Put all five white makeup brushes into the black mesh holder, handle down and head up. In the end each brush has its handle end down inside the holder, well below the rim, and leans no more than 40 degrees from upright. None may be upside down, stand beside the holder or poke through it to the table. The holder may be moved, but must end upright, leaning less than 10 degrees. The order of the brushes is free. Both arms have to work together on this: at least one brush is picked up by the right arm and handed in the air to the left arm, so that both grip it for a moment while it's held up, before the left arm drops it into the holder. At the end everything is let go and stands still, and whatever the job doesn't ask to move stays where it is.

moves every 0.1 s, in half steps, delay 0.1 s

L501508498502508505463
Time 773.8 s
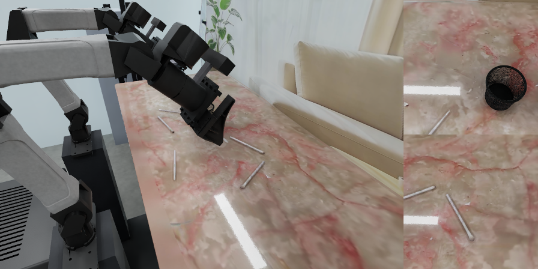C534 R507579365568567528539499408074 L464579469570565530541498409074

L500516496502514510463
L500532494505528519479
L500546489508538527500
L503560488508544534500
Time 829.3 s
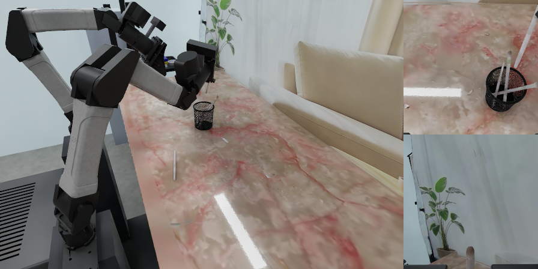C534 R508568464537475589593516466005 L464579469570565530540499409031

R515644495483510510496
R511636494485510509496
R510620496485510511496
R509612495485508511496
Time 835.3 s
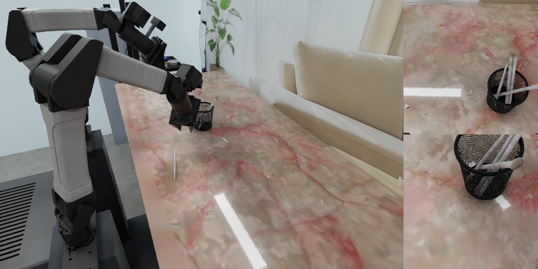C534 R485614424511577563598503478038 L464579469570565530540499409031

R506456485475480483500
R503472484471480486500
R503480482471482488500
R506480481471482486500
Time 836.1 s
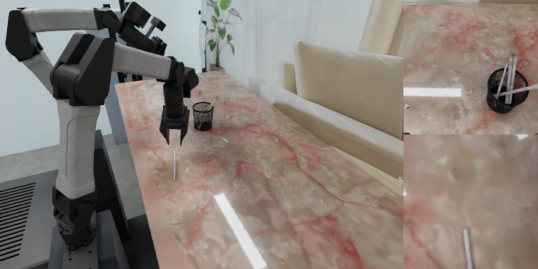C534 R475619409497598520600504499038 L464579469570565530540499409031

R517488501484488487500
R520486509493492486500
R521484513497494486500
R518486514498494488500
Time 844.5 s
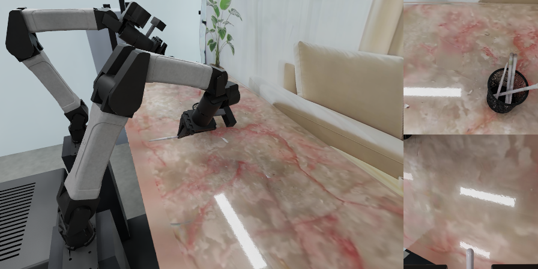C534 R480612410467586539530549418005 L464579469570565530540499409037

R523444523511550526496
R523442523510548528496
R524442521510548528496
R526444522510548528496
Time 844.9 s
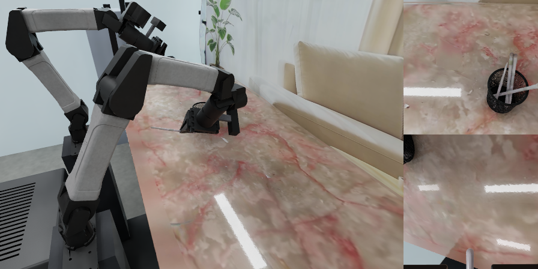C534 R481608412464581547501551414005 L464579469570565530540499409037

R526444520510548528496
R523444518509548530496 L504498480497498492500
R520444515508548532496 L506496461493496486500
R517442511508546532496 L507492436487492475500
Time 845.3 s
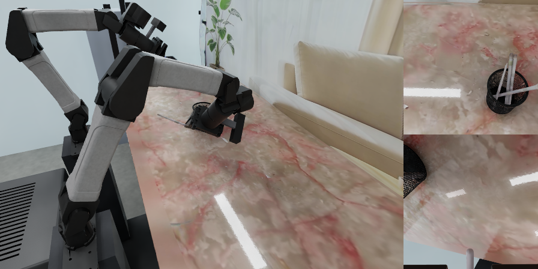C534 R485605415465575556473550417005 L465580468571565529540497409037

R517436511510544528496 L507476421482490464500
R512434507509536519496 L503472436484488467500
R512426507510534517496 L503474436482484466500
R514422508512536518496 L507480431480484465500
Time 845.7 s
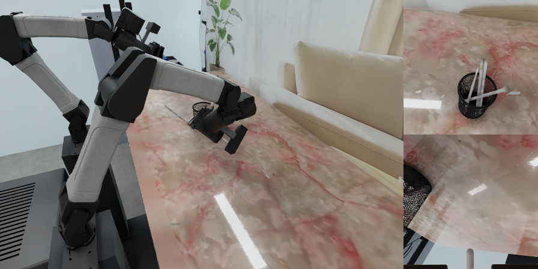C534 R487604417465570563449542425005 L467580456579555525540484410037

R514428504512530514496 L503484441482486471500
R512430503512532518496 L503482442480482470500
R516428504511534520496 L505480437480480465500
R512430503510530517496 L501482446482484471500
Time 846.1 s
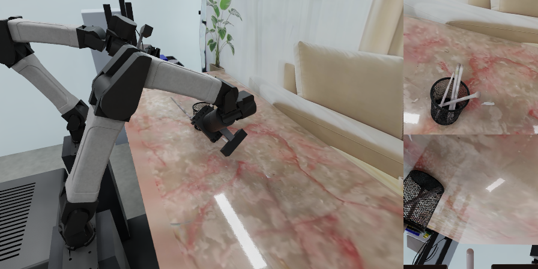C534 R489601419468565569434537435005 L470579443587544523539470413037

R511430500511528515496 L503482451480482470500
R511430500512526512496 L511478448480480465500
R508434497511520509496 L507482453482482471500
R506436496510516506496 L523490471481480473500
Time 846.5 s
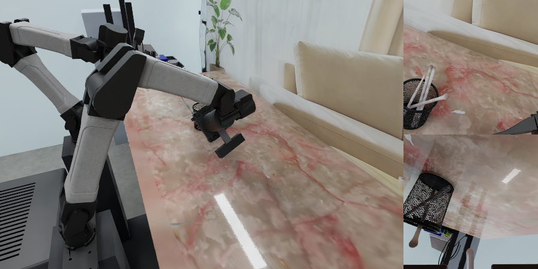C534 R491598421471561574422530445005 L472578431592532523535456417037

R507440494510512502496 L541490485482480471500
R505442493510510498496 L545500486484484476500
R503444493510508496496 L539518495489488489500
R501444492509504493496 L533514503493492495500
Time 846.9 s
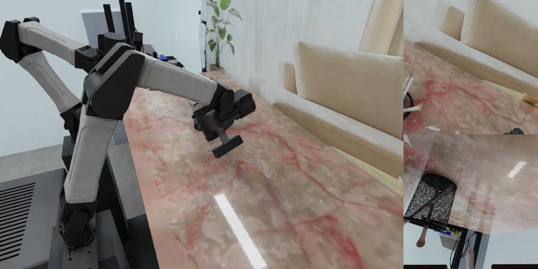C534 R491597422472560575417525449005 L480576427595519527532444424037

R499446491510504491496 L530506506497494497500
R500446489511502489496 L526500506497496497500
R500448489511502489496 L525494508497496497500
R500448489509502489496 L520488509497496497500
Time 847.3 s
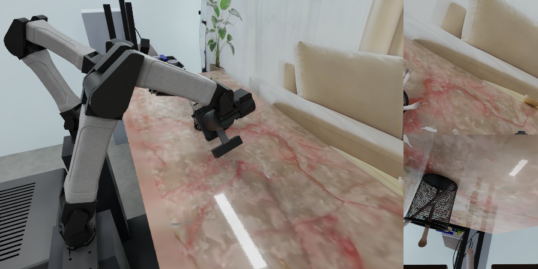C534 R492596422472559576416524451005 L484580426594519528533443425037

R499454491509500489496 L520480509496498494500
R498468495506500492496 L523472507497498492500
R498488499 L525470508497498492500
L526470506497498492500
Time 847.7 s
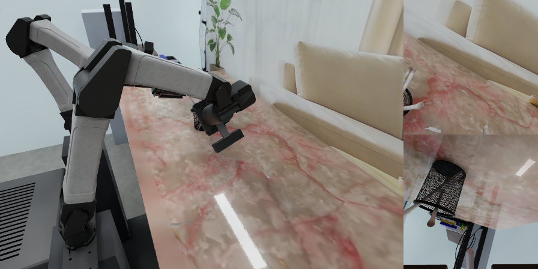C534 R492590421475557578417529452005 L486582428593521529536443426037

L524462506496500490500
L520456504497500488500
L516454503497500488500
L515456500498500490500
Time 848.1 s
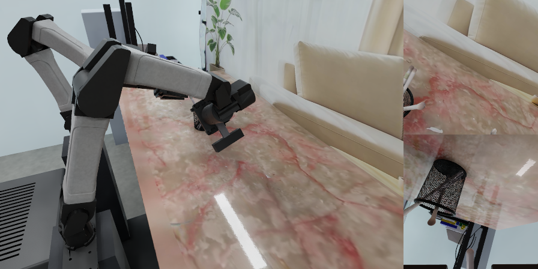C534 R492590421476557578417530452005 L487583428593521529536443426037

L514458502498500490500
L514458502498500490500
L510468502499500493500
L504482502
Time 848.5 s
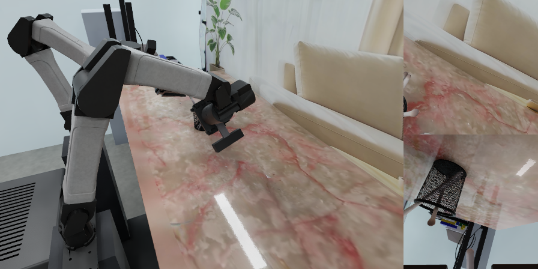C534 R492590421476557578417530452005 L488580428594518529534442426037

L502492501
hold
hold
hold
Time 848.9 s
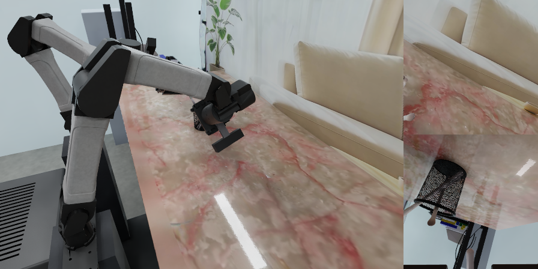C534 R492590421476557578417530452005 L489578428594517529534441427037

hold
hold
L500498500500500500462
L500498500500500500462
L500500500500500500478
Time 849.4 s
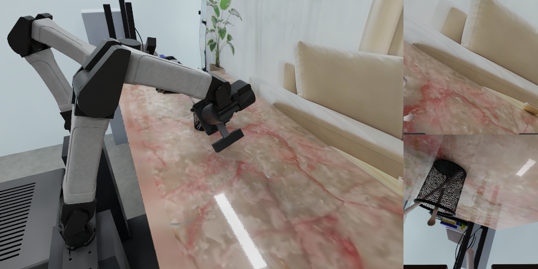C534 R492590421476557578417530452005 L489578428594517529533441427013

L499504502500498500495
L497504501500498500495
L497504501500498500495
hold
L499504502
L499504502
L497504501
L497504501
L499504502
L499504502
L498504504
L498504504
L498504504
L498504504
L498504504
L497504501
L497504501
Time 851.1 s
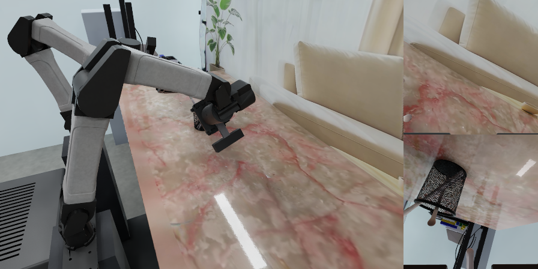C534 R492590421476557578417530452005 L489578428594517528533440427005

L499504502
L499504502
L499504502
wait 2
R500500500500500500527
R500500500500500500527
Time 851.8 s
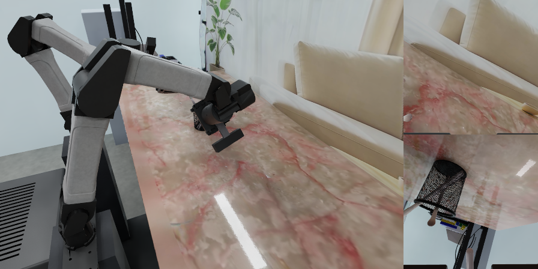C534 R492590421476557578417530452007 L489578428594517529533440427005

R501500498502500501522
L500502494
L499502491499506502495
L501502492499506502495
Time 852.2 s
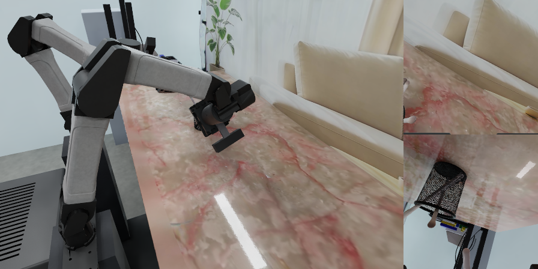C534 R492591421476558578417530452031 L489578429594516531535441427005

L501502492499506502495
R498496499 L500502494
R500496500 L500502496
R500496500
R507484479
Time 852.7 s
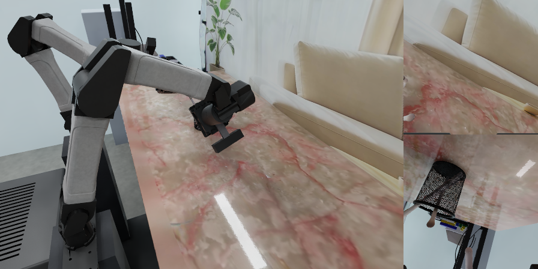C534 R492590421476557578417530452031 L489578428594517530534441427005

R512472457
R520462443494494484500
R526450444491486464500
R528452455491478444500 L507490518503502508495
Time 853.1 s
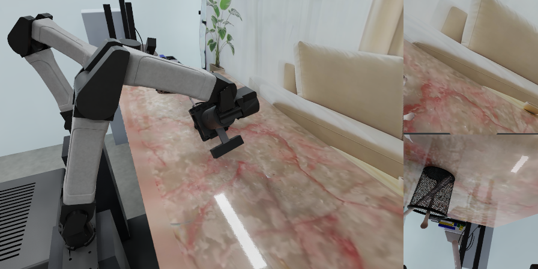C534 R492588413473559576416523452031 L489578428594517529534441427005

R525474461484474439500 L516486535506504516495
R521488461479476441500 L531462554509508519495
R522494464478476445500 L548438557512514518495
R520498467480482455500 L545442543510516513495
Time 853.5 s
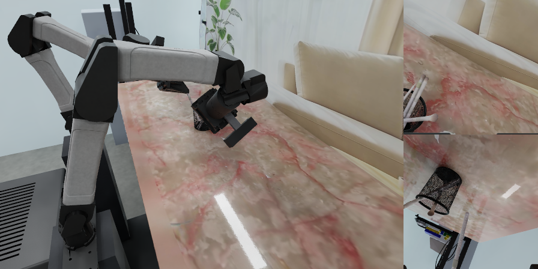C534 R494583407479568570429539441031 L489581437590531531543449425005

R521498465482482455500 L543450542512518518495
R520498463479484457500 L542460546513520525495
R518492467482486460500 L540460543512518518495
R517486464481486457500 L543456548515518517495
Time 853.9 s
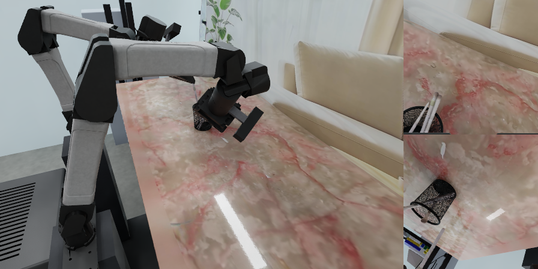C534 R496584403485577563442545432031 L494577447585545528547460421005

R517482459481484453500 L541458552516520524495
R516478463484486456500 L541462548515516517495
R514472461483484454500 L542464555516518518495
R515472459481484453500 L541470558516518524495
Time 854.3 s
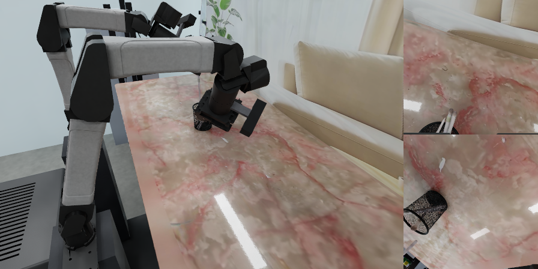C534 R497585398493583556455547424031 L498574456578557526547472417005

R516474463483486458500 L543472553516516518495
R517474459483486454500 L538486549516514513495
R519476456480482450500 L530500541515516517495
R517478449476480444500 L528508531513514514495
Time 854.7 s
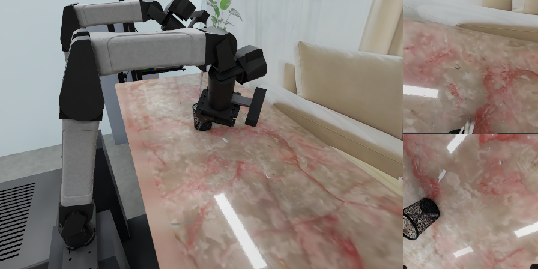C534 R499584393504587550470548418031 L502574465571566524545483412005

R513486445472480447500 L525516523511510509495
R510492441472480449500 L516508509507508503495
R510496441469480450500 L514496504504504500495
R509496443469480450500 L512490503503504497495
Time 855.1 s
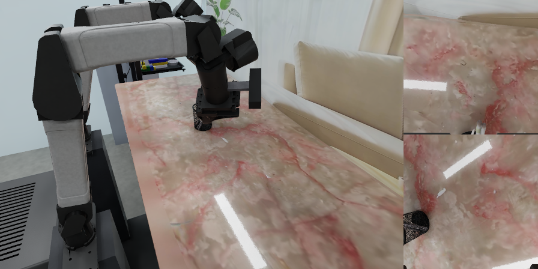C534 R502582387522587543491546412031 L503577468567570524542490410005

R509494443469478450500 L512488503
R509492443468478452500 L514490504
R508492445468478452500 L514490504
R508492445468480452500 L510492502
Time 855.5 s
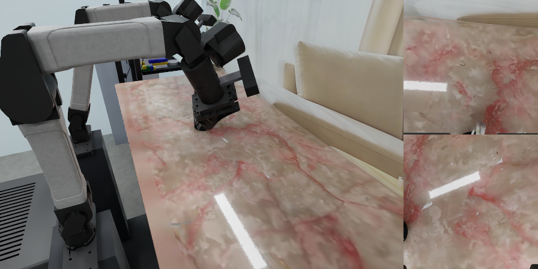C534 R504581379540584536511535407031 L504576468567570523541490409005

R506492444470480453500 L508496501
R503492456475486466500 L504498500
R501490461477488471500
R505492467479488472500
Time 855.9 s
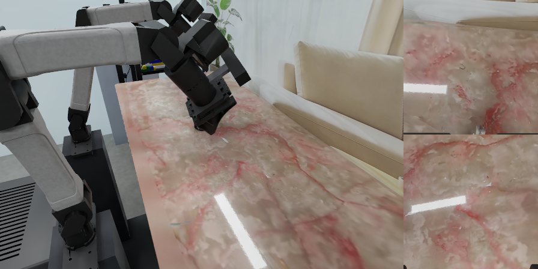C534 R505580373554578533527522406031 L505576468568569523541490409005

R503494467479488472500
R502492470483492478500
R501490472484494480500
R505490472484494480500
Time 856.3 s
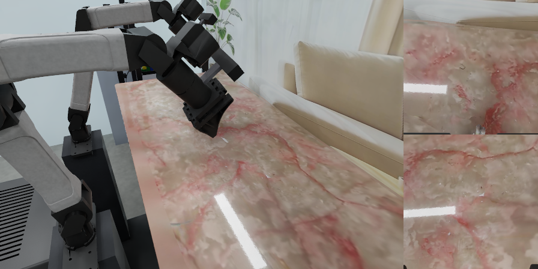C534 R506580370560573532535512407031 L505576468568569523541490409005

R503492471485494479500
R503492471486496481500
R502492475487498484500
R504490480490500487500
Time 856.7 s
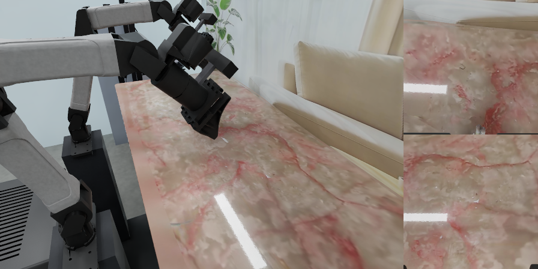C534 R506580368566568532540503408031 L505576468568569523541490409005

R503492484492502492500
R502492486495502496500
R501492487495504496500
R500492489497504497500
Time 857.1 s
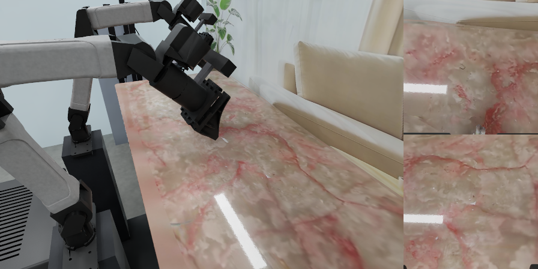C534 R507580367567568531541501409031 L505576468568569523541490409005

R499492491
R498494495
R499498497
hold
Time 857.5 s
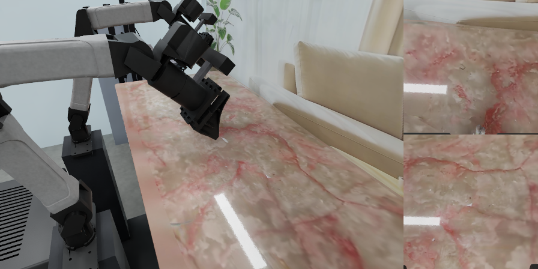C534 R507579366568567529540500408031 L505576468568569523541490409005

hold
hold
L498524499
L496546498
L483580495
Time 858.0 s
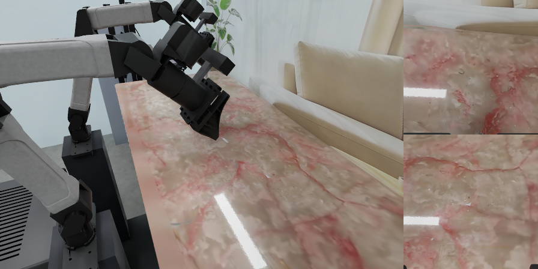C534 R507579365568567529539499408031 L507577469570567524541490409005

L471586492500498506495
L473546493
L473530493
L476520494502498494495
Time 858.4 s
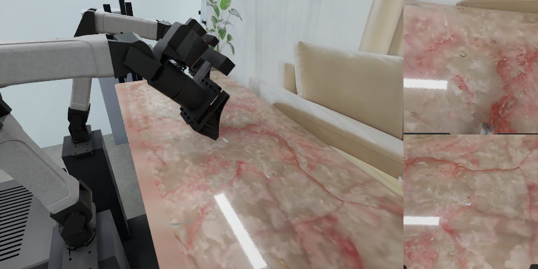C534 R507579365568567529539499408031 L506594469567571523541491409005

L474528494
L475518492
L477516493
L483510495
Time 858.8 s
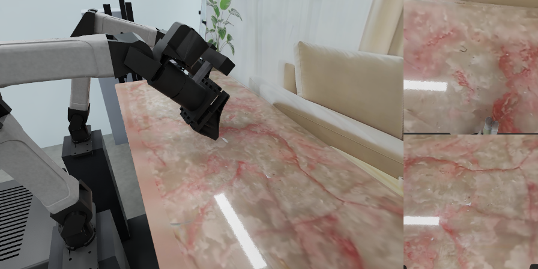C534 R507579365568567529539499408031 L505600468568570523541491409005

L481512494
L479510493
L481504494
L483500493
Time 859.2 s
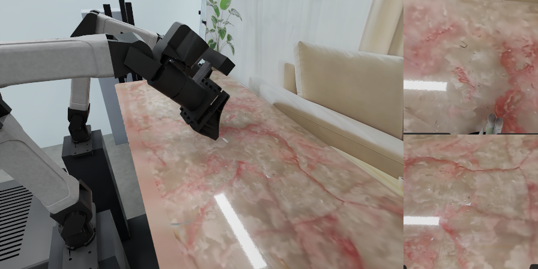C534 R507579365568567529539499408031 L504604468568570523541491409005

L483500493
L483498495
L481496494
L483496493
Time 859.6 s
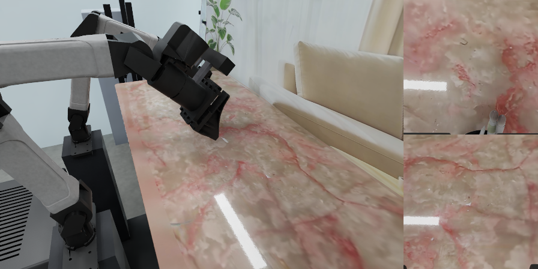C534 R507579365568567529539499408031 L504606468568570523541491409005

L485492494
L485488494
L485486494
L485486494
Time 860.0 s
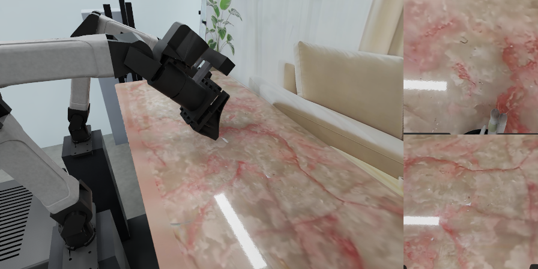C534 R507579365568567529539499408031 L504607468568570523541491409005

L485486494
L489486495
L493490497
L496496498
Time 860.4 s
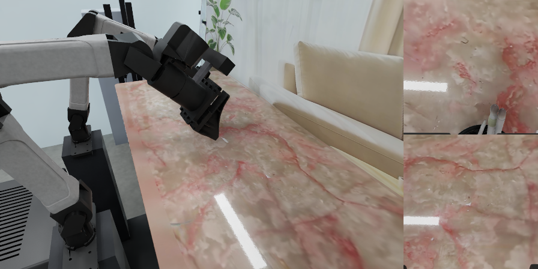C534 R507579365568567529539499408031 L502606468568569524541491409005

L496502498
L498504499
L499504497
hold
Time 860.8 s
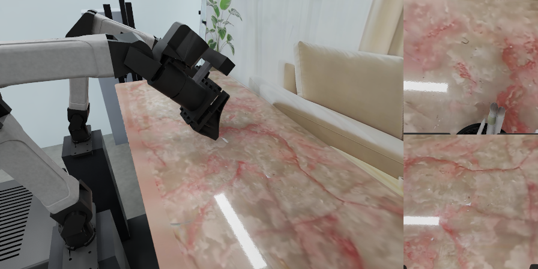C534 R507579365568567529539499408031 L502605468568569524542491409005

hold
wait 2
L500502500500502500526
L499502502500500500526
L500502500500500500521
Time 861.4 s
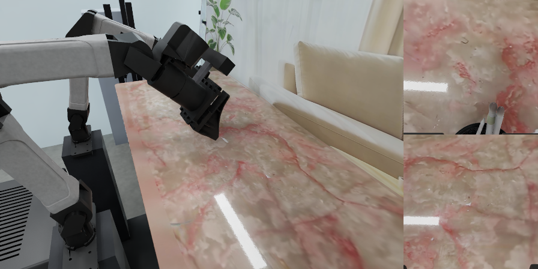C534 R507579365568567529539499408031 L502605467568569524542491409020

hold
hold
hold
hold
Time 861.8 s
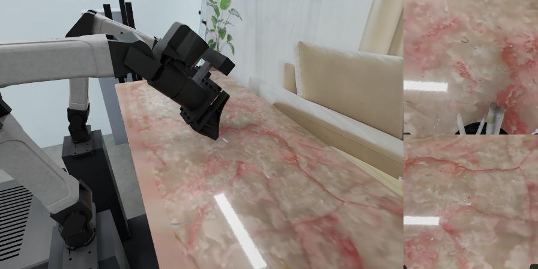C534 R507579365568567529539499408031 L502606467568569524542491409030

hold
L483482495
L463466489
L433438478
L417416471
L428428474
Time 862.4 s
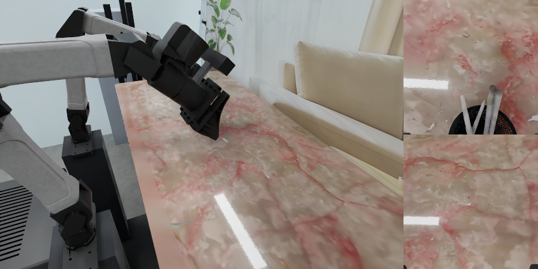C534 R507579365568567529539499408031 L494600465567570524541491409030

L451454482
L466488488
L467510490497500507500
L473510493497500507500
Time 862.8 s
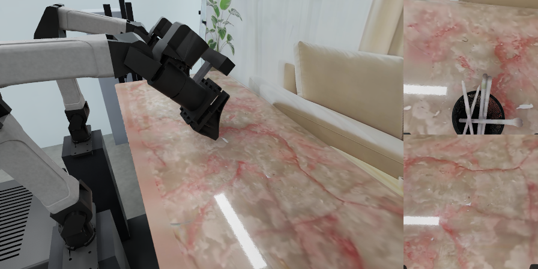C534 R507579365568567529539499408031 L486590462570567524541490409030

L481500494
L485496494
L483496493
L480498491
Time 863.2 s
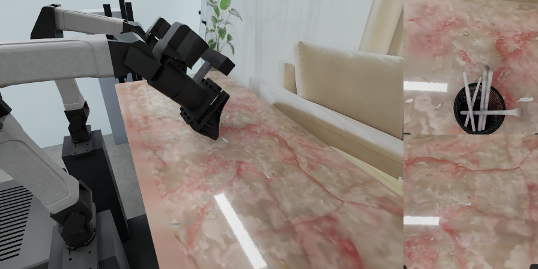C534 R507579365568567529539499408031 L483590461569568524541490409030

L480498491
L487500495
L491504496
L495508496
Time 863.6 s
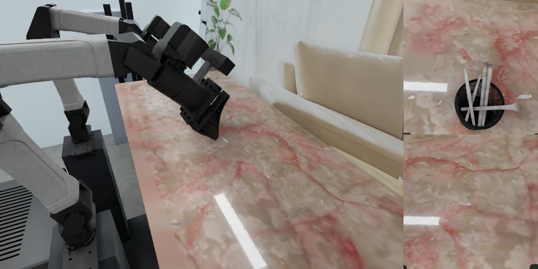C534 R507579365568567529539499408031 L481589461570568524541490409030

L495508496
L495506496
L494506498
L497504497
hold
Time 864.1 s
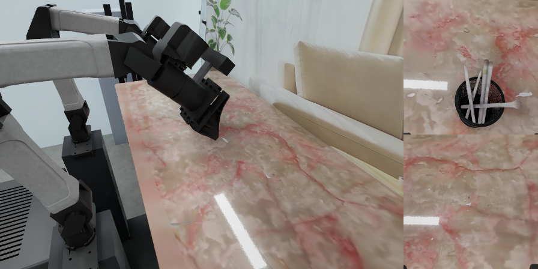C534 R507579365568567529539499408031 L481589460569569524541490409030

hold
hold
hold
hold
